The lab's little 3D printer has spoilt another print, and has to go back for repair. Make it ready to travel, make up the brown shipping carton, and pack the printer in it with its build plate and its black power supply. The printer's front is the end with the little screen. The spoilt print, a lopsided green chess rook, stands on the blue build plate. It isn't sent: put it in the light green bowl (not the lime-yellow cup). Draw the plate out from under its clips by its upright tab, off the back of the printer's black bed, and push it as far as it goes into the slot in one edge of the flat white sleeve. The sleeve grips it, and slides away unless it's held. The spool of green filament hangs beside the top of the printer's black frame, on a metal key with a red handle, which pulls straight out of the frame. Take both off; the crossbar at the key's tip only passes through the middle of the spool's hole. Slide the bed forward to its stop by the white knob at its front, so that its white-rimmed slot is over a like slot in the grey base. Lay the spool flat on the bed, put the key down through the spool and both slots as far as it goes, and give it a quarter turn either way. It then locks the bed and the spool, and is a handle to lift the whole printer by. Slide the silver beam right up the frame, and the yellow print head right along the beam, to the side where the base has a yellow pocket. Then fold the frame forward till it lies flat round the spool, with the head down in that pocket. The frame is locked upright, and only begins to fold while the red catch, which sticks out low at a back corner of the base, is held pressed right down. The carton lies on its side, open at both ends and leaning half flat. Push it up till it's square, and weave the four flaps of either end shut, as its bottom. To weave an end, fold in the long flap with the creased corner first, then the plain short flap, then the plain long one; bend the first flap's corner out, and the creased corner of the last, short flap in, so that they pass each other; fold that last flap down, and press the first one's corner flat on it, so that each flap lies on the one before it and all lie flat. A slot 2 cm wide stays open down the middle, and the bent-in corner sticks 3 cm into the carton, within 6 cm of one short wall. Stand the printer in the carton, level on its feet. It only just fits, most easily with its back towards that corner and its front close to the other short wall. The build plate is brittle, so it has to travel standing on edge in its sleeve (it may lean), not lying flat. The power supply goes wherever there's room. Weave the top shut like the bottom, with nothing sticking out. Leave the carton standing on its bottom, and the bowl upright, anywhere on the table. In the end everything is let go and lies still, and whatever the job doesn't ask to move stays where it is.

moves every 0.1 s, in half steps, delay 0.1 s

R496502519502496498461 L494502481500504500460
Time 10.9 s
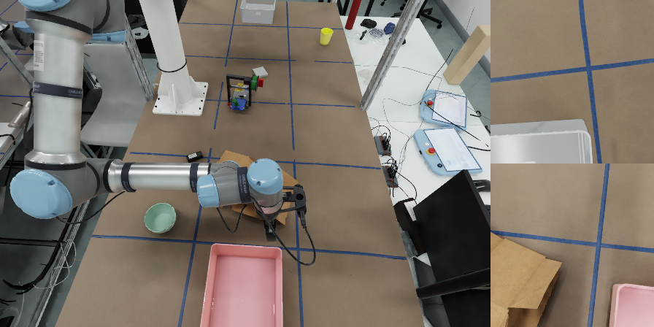C555 R517695329511599505503505400088 L552692735497600506481506402087

R493506539501492496461 L487504461500506500460
R484510581505482493460 L472506421498514500460
R478514614507476489490 L460508388498520500490
R470518649510468487468 L448512353498526500467
R465518674510462485484 L438514326496530500481
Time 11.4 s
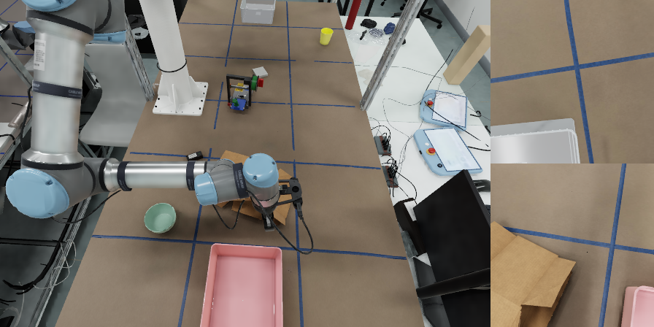C555 R516697339514599508511506401048 L549692725497600506475505403049

R461518690512458482500 L432514309496532500495
R458516701512456482500 L429516301496534500500
R457514705514456482500 L427516295496534499500
R455514709514456482500 L427516295496536499500
R455512709514456482500 L427514295496536499500
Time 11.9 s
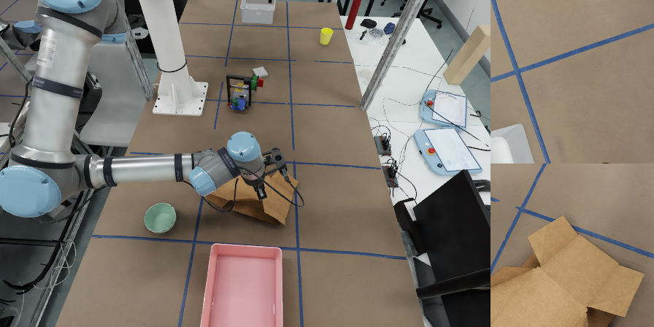C555 R511699365519597516531510406047 L540695699498600505461504408045

R455512711514454482500 L427514295496536499500
R455512711514454480500 L426514293496536500500
R455512711514454480500 L424516294498536500500
R453512709514454480500 L424516294498536500500
R453514709514456482500 L426514291496536499500
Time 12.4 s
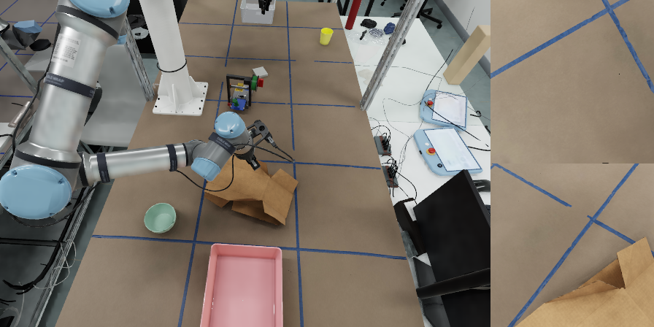C555 R504702400523593529556512418047 L528697665499600503443502418045

R453516709514456482500 L426514293496536499500
R455518709516456482500 L426514293496536499500
R455520711516456482500 L426514293496536500500
R455522711516454482500 L426514293496536500500
R455526711514454480500 L430514305496532500500
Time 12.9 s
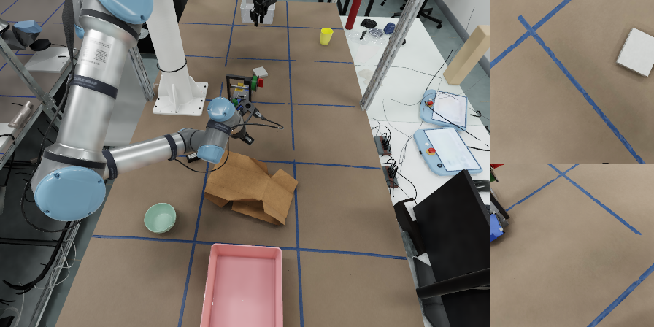C555 R497705431524588541574511434047 L517700634500600501428501430045

R455530709514454480500 L433512319496530500500
R455536709514456480500 L446510352498524498500
R455540707514456482500 L457508380498520498500
R455550705514456482500 L470504421498514498500
R456554703514456482500 L482502450500508500500
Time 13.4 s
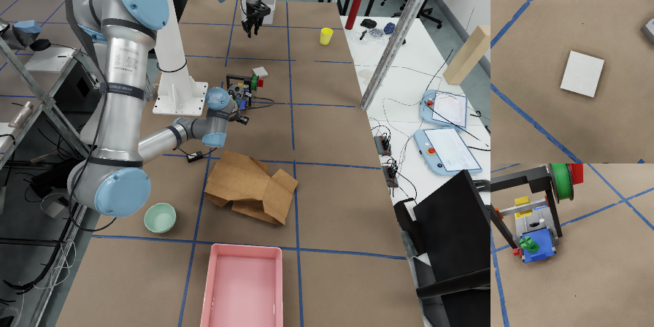C555 R490711462521583552589507454047 L509702610500600500419500441045

R459556690512460482500 L491500473
R461556676512462484500 L494500487
R467548645508470487500 L497498492
R474540616507476489500
R483526577505484493500
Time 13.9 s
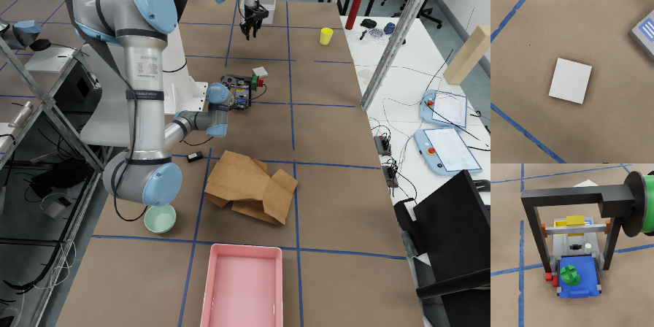C555 R485719488516578561596501473047 L508702607500600500419500442045

R490516548503490496500
R495508525502494498500
R497504512
R499500506
hold
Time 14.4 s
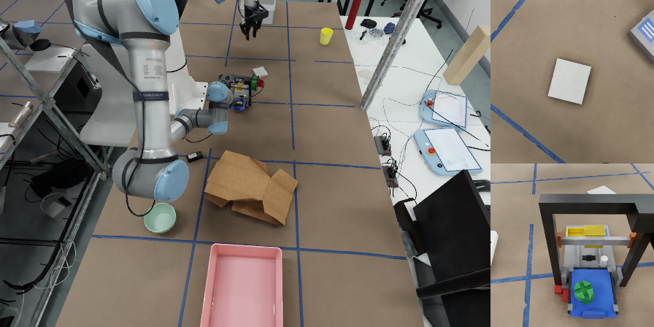C555 R484721494515577562597500477047 L507702607500600500418500442045

hold
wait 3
R504510514
R506520530500502500500
R511538555500504500500
R515552577
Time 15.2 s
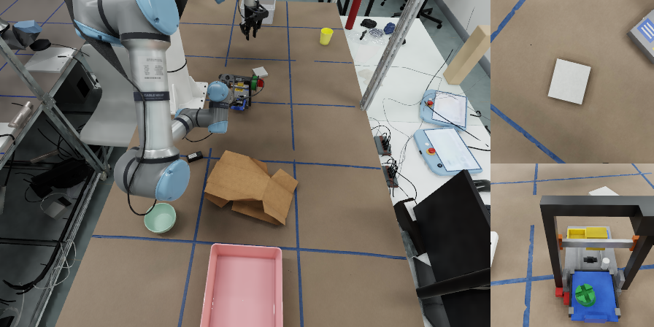C555 R484722497515577562597500477047 L507702607500600500418500442045

R518560580502506500500
R518564578
R514558567
R513554555
R509538537
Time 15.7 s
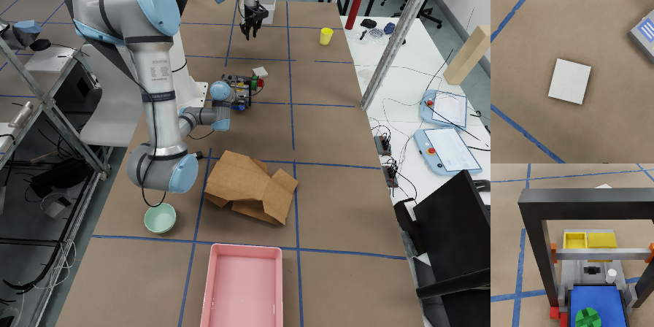C555 R486731508516576563597500475047 L508702607500600500418500442045

R507526523
R504514514500500500460
R503508508500500500460
R502504504500500500460
hold
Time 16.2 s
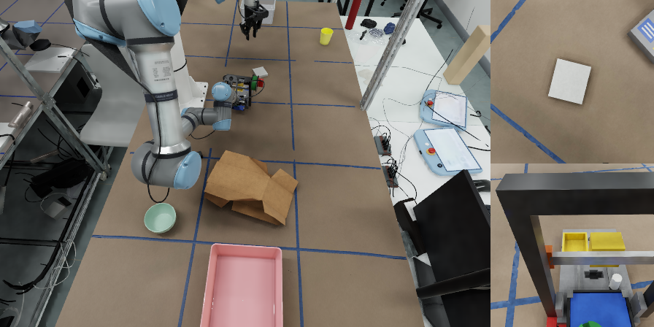C555 R487734511516576563597500475037 L508702607500600500418500442045

R500502500500500500464
R500500500500500500475
R500500498500500500475
R500500498500500500475
R500480496
R499460494
R492434471
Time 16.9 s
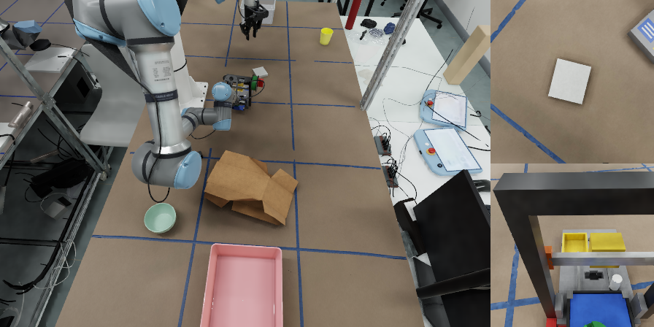C555 R487734511516576563597500475026 L508702607500600500418500442045

R487416447
R473426415495506505490
R463440392489512511490
R447460365482520520490
R435476347475528527490
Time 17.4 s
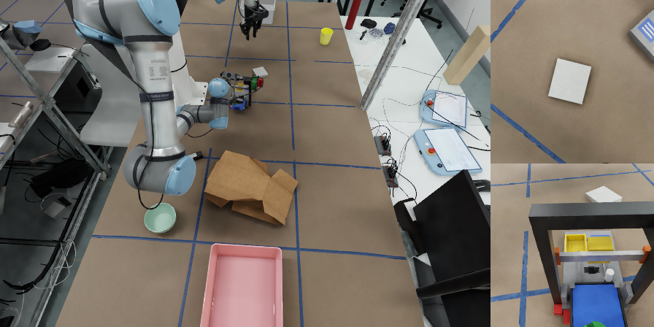C555 R483724500516578560596502472026 L508702607500600500418500442045

R425486332472532532490
R418492323470534534490
R415494319470536536490
R413494317468536536490
R413496315468536536490
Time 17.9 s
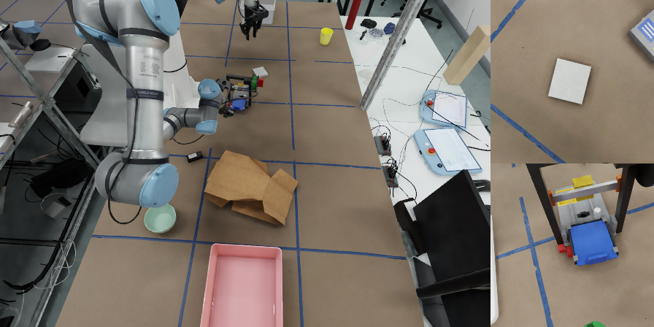C555 R472723474510589545588513455026 L508702607500600500418500442045

R413496315468536536490
R413496315468536536490
R413496315468536536490
R413494315468536536490
R413494315468536536490
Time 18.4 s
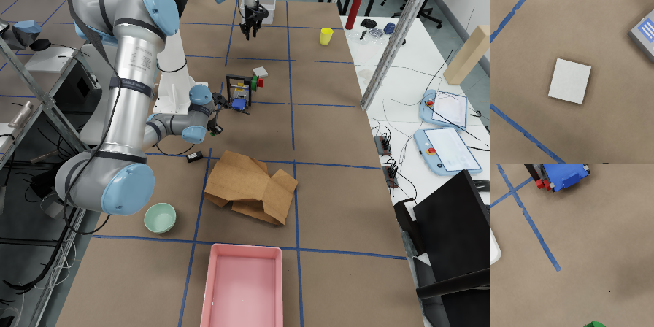C555 R458723446499596529575519437026 L508702607500600500418500442045

R413494315468538536490
R413494315468538536490
R413494315468538536490
R413494315468536536490
R413494315468536538490
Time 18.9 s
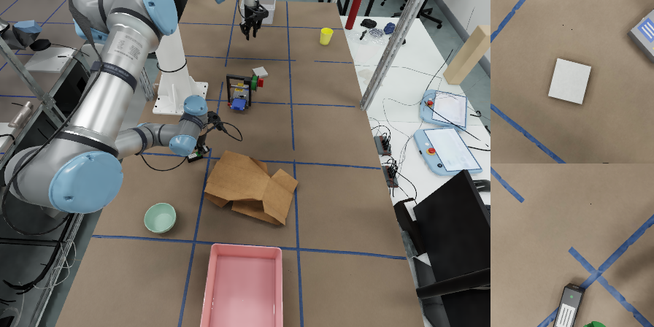C555 R447722421486598515559520422026 L508702607500600500418500442045

R413496315468536538490
R411496315468538538490
R411494315468538536490
R411494315468538536490
R411494315468538536490
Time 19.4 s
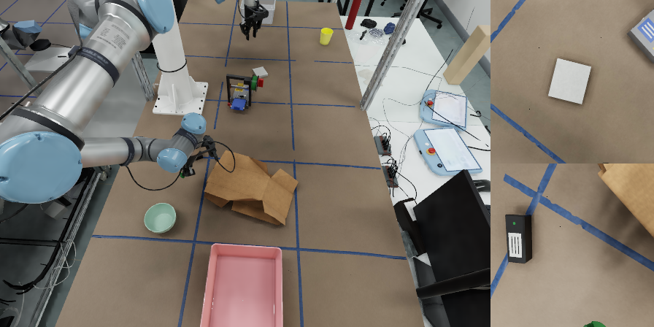C555 R432722390467594502538515409026 L508702607500600500418500442045

R411494315468536536490
R411494317468536536490
R417496333472534534490
R425498348474532531490
R441522384481524525490
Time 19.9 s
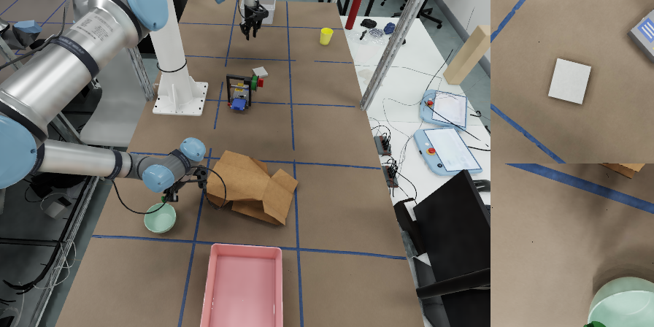C555 R420722363450586495518505402026 L508702607500600500418500442045

R457546415486518518490
R473576445491512511490
R486600471495506505490
R492600487
R497594494
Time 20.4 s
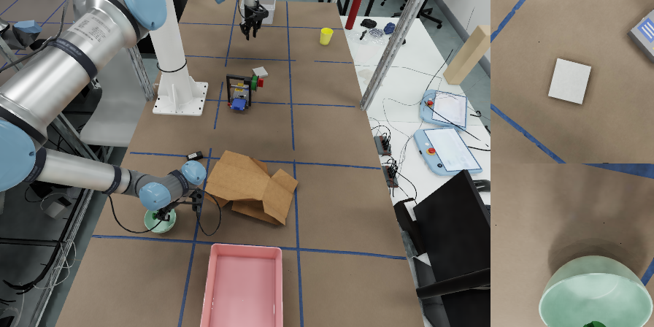C555 R414731352443582494511500401026 L508702607500600500418500442045

R498568498
R500544502
R500526502500500500516
R500514502500500500516
R502508502502500500516
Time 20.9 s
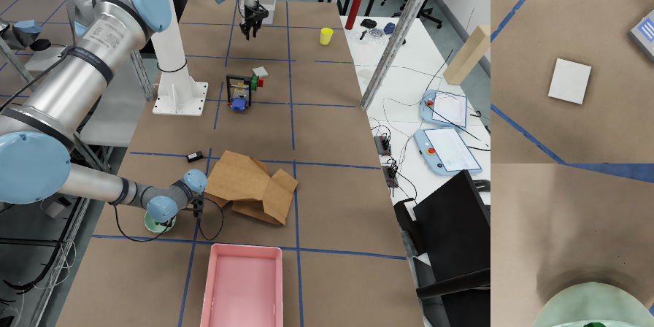C555 R414739352443582493510499401026 L508702607500600500418500442045

R502504502502500500516
R502502502502500500515
hold
hold
hold
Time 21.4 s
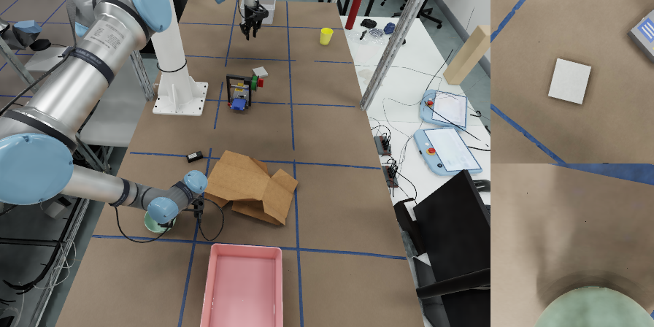C555 R414740352443582494510500401042 L508702607500600500418500442045

hold
R500478500 L500512496500492500534
R500458500 L499522490500482502534
R498424500 L497544478500464504540
R498396500 L496562468501448506540
R506396513502498498506 L495582458503430510533
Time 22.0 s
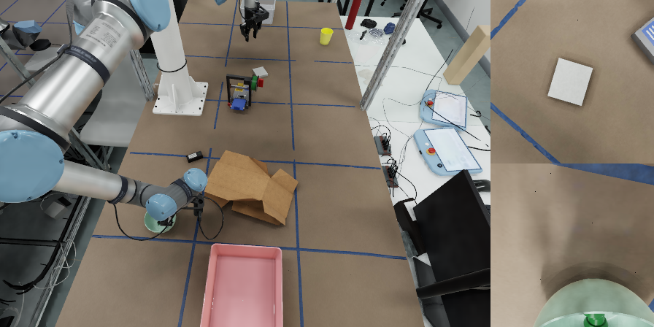C555 R415734352443582494511500401042 L507705605499600500424499435068

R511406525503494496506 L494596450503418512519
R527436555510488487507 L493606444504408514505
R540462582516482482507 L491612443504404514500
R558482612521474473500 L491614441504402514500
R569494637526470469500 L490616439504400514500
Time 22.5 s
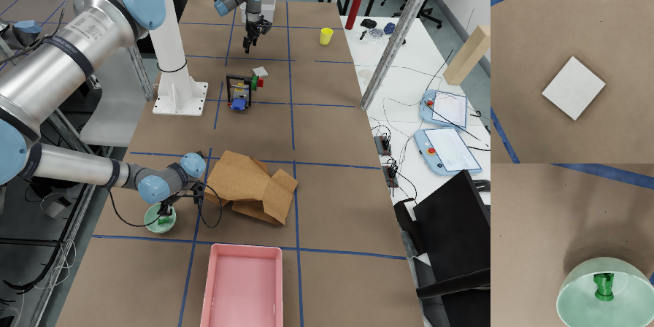C555 R418723360449586495516505401048 L507720597493600500461497408087

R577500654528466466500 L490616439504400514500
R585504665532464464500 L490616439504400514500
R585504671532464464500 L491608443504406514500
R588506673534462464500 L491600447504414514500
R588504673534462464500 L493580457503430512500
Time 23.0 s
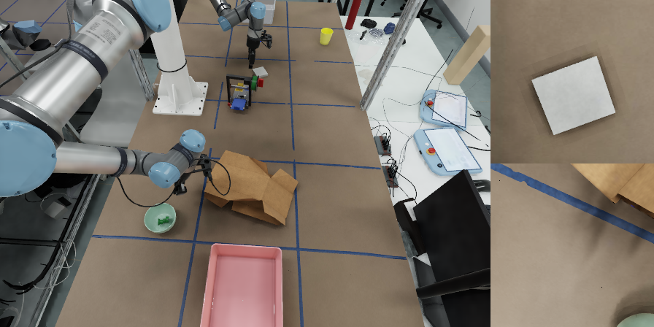C555 R431724383465594501536515408048 L506737589487599496511498401087

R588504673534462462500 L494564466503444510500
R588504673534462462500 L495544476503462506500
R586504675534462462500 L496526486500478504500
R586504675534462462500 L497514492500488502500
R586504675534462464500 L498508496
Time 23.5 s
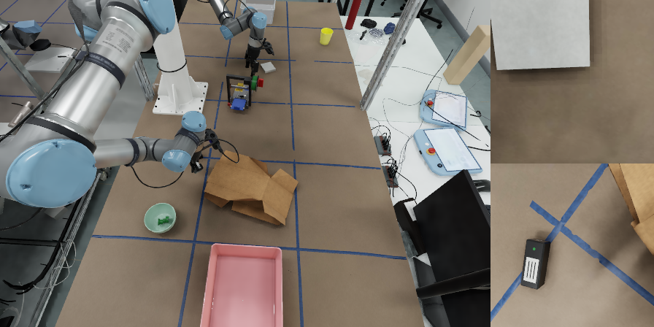C555 R444725409483598513557521420048 L505745585485599494534500406087

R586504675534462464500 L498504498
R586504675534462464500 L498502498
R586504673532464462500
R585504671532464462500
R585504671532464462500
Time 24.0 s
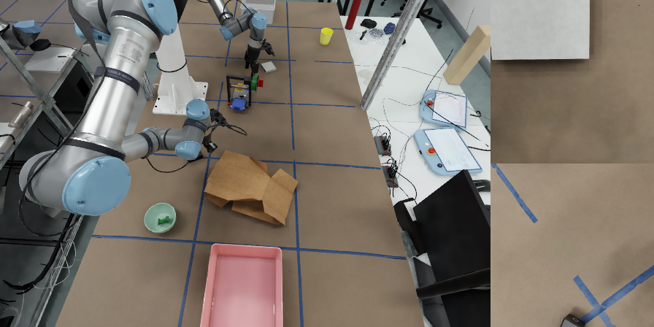C555 R456726433496596527574521436048 L505745584484599494535500406087

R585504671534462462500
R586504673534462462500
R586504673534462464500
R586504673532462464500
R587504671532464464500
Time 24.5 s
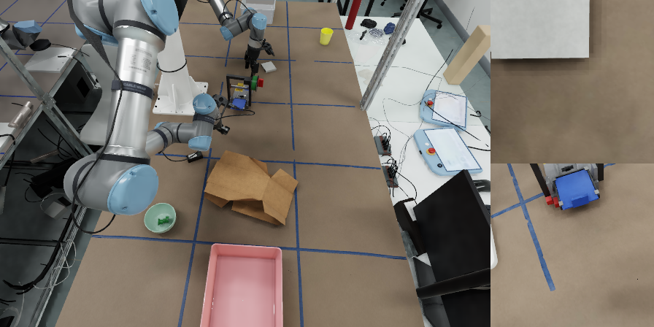C555 R470726461509589546589513457048 L505745584484599494535500406087

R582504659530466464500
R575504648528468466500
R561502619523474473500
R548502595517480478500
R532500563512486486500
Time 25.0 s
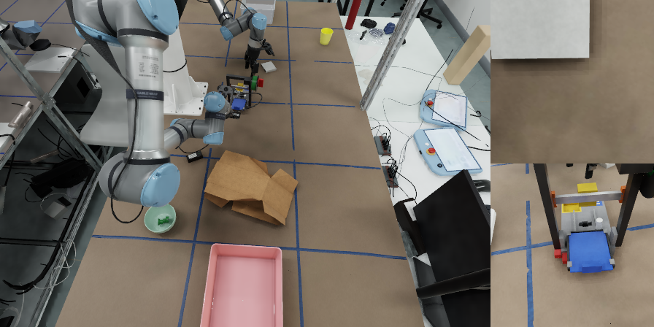C555 R481727483514579560596503474048 L505745584484599494535500406087

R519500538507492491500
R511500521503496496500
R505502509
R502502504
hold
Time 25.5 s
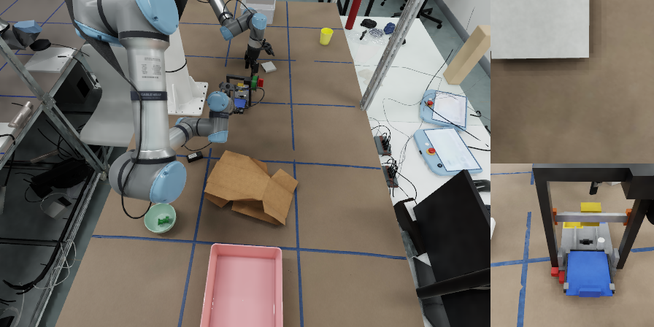C555 R484727488515577563597500477048 L505745584484599494535500406087

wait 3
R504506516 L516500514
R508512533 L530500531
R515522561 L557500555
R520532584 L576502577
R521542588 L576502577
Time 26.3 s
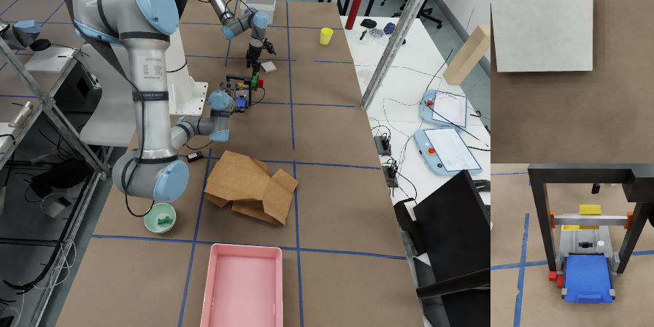C555 R486729493515576563597500477048 L509745588485599494535499406087

R519550586 L572502574500498500500
R515550573 L551502554
R511550559 L533502536
R507538539 L519502522
R503524526 L510502513
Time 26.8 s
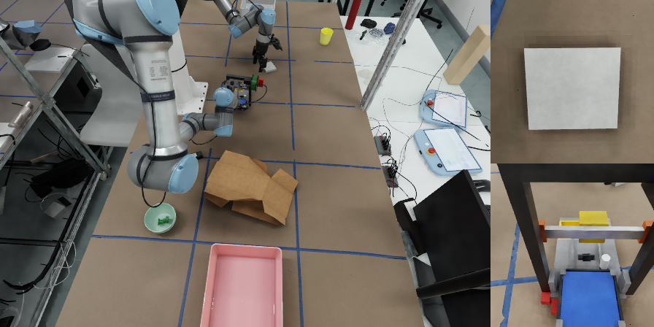C555 R488735503515577563597500477048 L518745596485599494536499407087

R502514514500498502460 L505500505
R499508508500498502460
R499504504500498502460
L496500497
R500500500500500500462 L496500497
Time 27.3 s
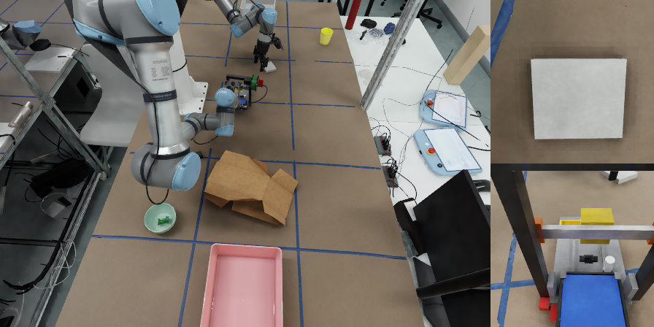C555 R488737506514577563597500478030 L519745598485599493536499407087

R500500500500500500471 L496500497
R500500498500500500471 L496500497
R500500498500500500471 L498500496
hold
hold
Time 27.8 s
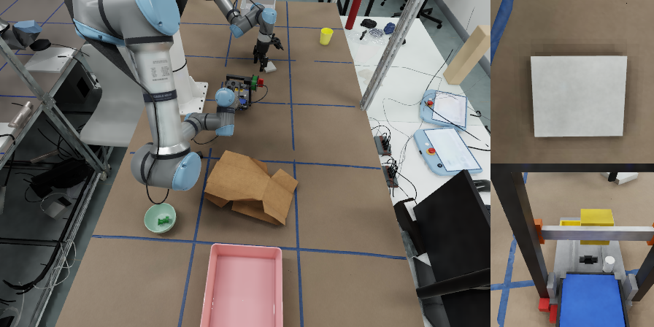C555 R488737506514577563597500478030 L518745598484599494536500407087

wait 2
R497502490 L504516501
R496504480 L509532505500500502500
R491504461 L526534511
R487502445 L540530517
R484502431 L555518523
R483500424 L568510528
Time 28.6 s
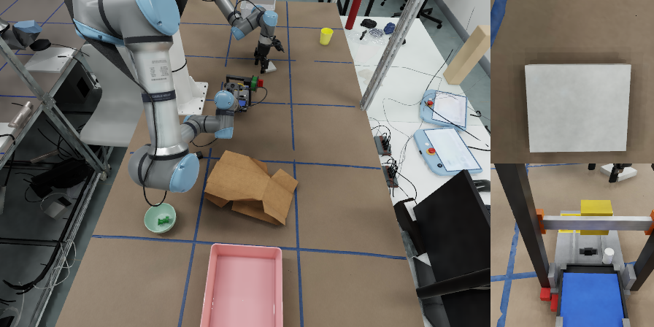C555 R487738501514577563597500478030 L522749598484599494536500407087

R480500420 L572504529
R480498416 L576502531
R482498422 L572500529
R483498430 L566500528
R488498449 L549500520
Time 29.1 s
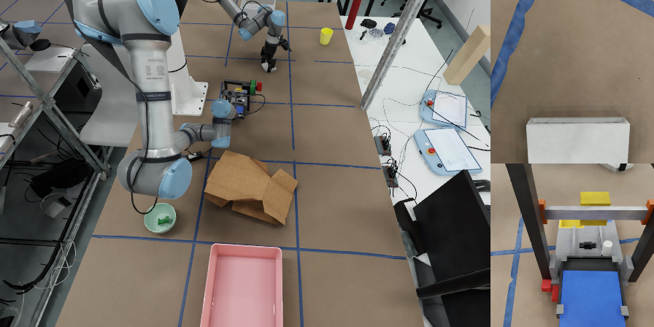C555 R484738488514577563597500478030 L532750603484599494536500407087

R492498469 L532500514
R496498482 L519498508500500500481
R499498492 L511498505500500500481
L506498503500500500481
L502500504
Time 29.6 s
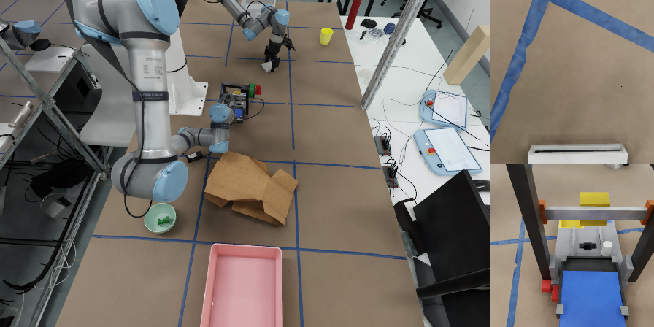C555 R483738484514577563597500478030 L536749604484599494536500407078

L500500504500500500490
L500500502500500500490
L498500500500500500490
hold
R500498502496500500490 L498500500500500500514
R500498502490500501490 L498500500500500500509
